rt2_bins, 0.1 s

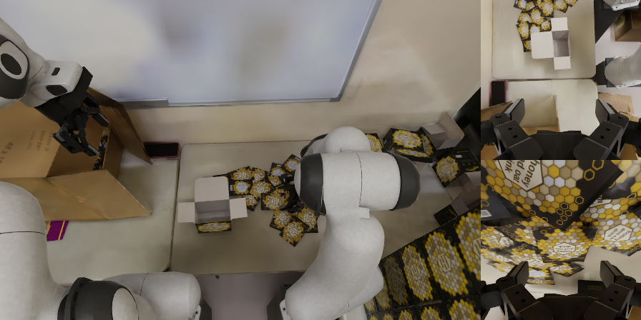R 390 -178 55, 10 67 -74, -99 5 -9, 85. L 325 332 561, -1 -30 -96, -100 2 1, 85. Camera -102 11 1097, 55 -3 -84, -4 -100 1

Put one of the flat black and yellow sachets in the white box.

0 129 128 124 128 128 128 0 128 128 128 128 128 128 0
